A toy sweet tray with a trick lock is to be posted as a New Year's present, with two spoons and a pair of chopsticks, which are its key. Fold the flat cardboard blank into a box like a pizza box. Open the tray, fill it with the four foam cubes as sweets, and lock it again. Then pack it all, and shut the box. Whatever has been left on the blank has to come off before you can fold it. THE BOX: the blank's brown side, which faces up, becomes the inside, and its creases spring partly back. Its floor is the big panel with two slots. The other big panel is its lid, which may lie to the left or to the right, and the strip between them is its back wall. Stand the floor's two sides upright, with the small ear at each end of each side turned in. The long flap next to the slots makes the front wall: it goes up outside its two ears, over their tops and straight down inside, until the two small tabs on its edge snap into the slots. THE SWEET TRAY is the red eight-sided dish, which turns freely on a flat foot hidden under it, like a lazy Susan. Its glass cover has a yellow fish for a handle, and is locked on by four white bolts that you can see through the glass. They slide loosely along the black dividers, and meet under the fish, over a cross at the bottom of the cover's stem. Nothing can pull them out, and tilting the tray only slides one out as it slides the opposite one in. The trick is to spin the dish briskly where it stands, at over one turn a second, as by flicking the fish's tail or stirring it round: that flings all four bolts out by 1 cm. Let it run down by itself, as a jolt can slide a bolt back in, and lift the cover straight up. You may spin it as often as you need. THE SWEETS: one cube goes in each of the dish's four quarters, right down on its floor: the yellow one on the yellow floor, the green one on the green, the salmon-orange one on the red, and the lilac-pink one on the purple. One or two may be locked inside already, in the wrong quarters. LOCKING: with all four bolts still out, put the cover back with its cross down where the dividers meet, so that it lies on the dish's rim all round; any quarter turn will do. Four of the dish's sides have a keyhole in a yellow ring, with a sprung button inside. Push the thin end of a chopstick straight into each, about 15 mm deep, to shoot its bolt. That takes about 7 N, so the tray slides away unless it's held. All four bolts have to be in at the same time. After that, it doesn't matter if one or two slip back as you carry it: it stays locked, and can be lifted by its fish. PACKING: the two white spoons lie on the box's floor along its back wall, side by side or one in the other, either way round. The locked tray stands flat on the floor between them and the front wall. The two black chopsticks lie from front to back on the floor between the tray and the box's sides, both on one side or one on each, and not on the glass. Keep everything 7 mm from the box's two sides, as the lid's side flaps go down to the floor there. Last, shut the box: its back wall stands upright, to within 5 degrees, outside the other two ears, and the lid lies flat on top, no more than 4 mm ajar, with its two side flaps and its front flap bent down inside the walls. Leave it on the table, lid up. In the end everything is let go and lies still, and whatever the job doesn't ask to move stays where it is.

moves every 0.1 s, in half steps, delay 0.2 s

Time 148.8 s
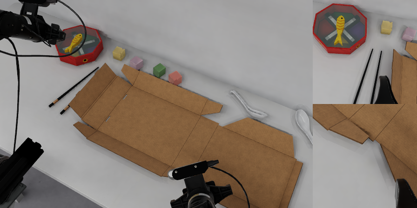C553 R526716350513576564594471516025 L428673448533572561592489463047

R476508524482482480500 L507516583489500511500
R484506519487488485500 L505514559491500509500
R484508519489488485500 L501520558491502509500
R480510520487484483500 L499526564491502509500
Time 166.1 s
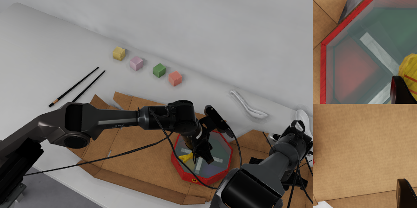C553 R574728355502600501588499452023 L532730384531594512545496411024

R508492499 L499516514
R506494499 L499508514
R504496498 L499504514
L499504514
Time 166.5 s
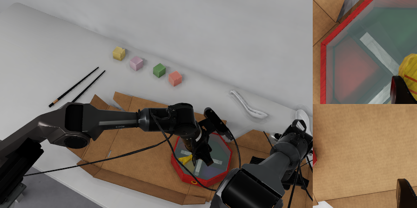C553 R574727355502600501587499451023 L532732384532594512545496411024

L497504514
L497502514
L497502512
L497502510
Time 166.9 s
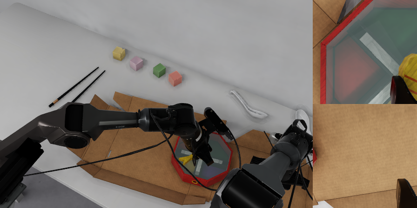C553 R575727355502600501587499451023 L532732384532594512545496411024

L500502506
hold
hold
hold
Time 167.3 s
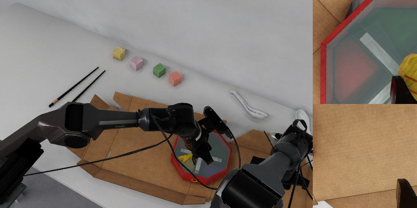C553 R575727355502600501587499451023 L532732386531594514546498411024

hold
R500500500500500500477 L500502500500500500523
R500500500500500500477 L500502500500500500523
R500500502500500500491 L496504498500500502515
L490520497498500506500
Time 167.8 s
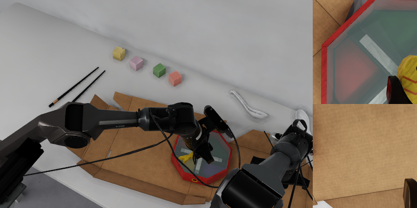C553 R575727355502600501587499451005 L533731386533593514546497411038

R473500516500496500500 L476508500497502510500
R445500530500490500500 L466488503497504512500
R431500538500488500500 L459470505497504510500
R422502542500486500500 L441474507495508514500
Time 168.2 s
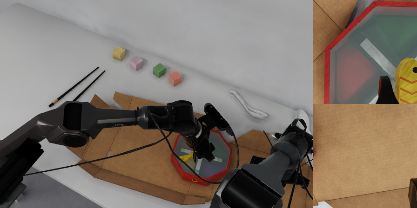C553 R573727356502600501588499452000 L533729387534593515546497411046

R420502542500486500500 L421490508495512518500
R420502542500486500500 L409506509492514519500
R420502540500486502500 L407508510492514519500
R421502538500488502500 L411506509493514517500
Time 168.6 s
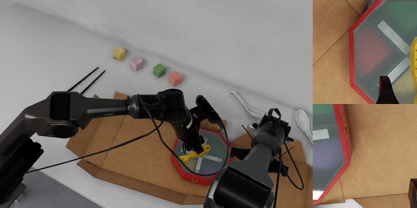C553 R561726364502600502591499459000 L523724389528595513543499410046

R421502538500488500500 L413504509493514515500
R418502539500488500500 L411504507493514515500
R418502539498488500500 L411504505493516517500
R419504537498486502500 L409504505493516517500
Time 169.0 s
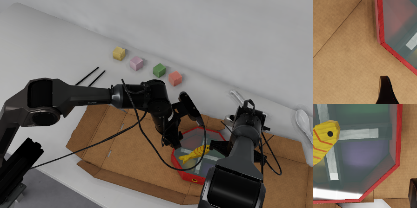C553 R547726371502600503594499467000 L506723392519598508536500407046

R419504535498486502500 L407504502493514517500
R419504533498486502500 L404506502493514517500
R421504532498488502500 L410506501491512517500
R442506521498492500500 L432506496493510515500
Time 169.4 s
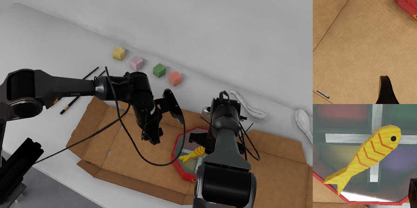C553 R536726377502600503597499474000 L494722394514599505530501405046

R451506516498494500500 L442506495493508513500
R457506514498494500500 L446506494493508513500
R459504515498494500500 L448508494493508511500
R465504511498494500500 L452508492493506511500
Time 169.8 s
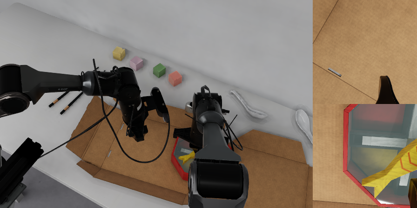C553 R526725381502600503598499479000 L484721396508600503525501403046

R469506509498494500500 L459508491493506509500
R473506508 L465508491493504509500
R477506506 L469508491493504509500
R478506504496496500500 L471508492493504509500
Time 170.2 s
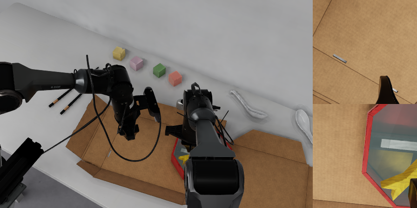C553 R521725383502600503598499482000 L479721396506600502523501403046

R480506504 L469508489493504509500
R480506504 L469508489493504509500
R484506503 L475508490493504507500
R488506501 L483508491493502507500
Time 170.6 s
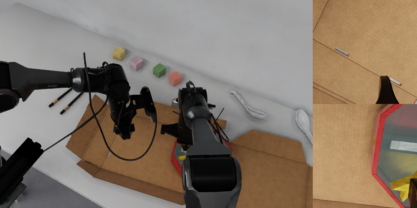C553 R519725384502600503598499483000 L476721397504600501521500402046

R492506499 L487508489496502506500
R494506500 L487508489496502506500
R494506500 L489508489496500506500
R494506500 L489508489496500506500
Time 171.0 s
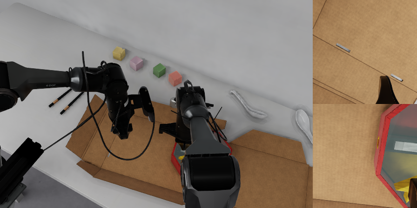C553 R518725384502600502599499483000 L475721397503600501521500402046

R494506498 L491508489496500506500
R496502498 L493506491
L497504494
L498504498
hold
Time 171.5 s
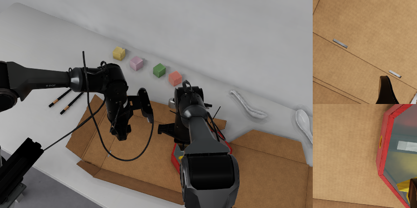C553 R517726384502600502599499483000 L473721396502600499521499402046

hold
R500520500
R500538502500500502500
R500544502
R500542504
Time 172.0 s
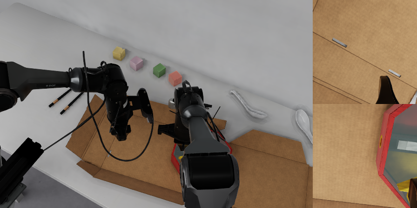C553 R517727384502600501599498483000 L473721396501600499521499402046

R501524506
R501512506
R501506506
R502504504
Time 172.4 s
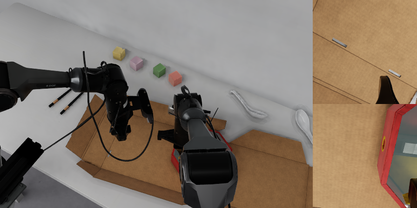C553 R517732383502600499599498484000 L473721396501600499521499402046

R557506461
R611506417
R706502340
R764500295
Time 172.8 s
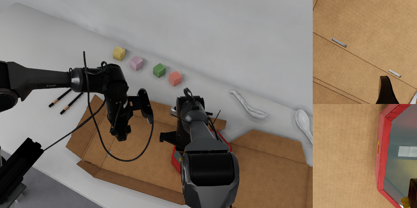C553 R524734379501600501599499483000 L473721396501600499521499402046

R700500340
R696466344504492496500
R721434330504492496500
R638428405508492497500
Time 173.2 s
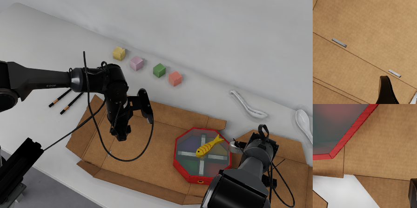C553 R561733349500600500598500481000 L473721396501600499521499402046

R518436503514490497500
R427450584516492501500
R403450610520496502500
R398450614520500502500
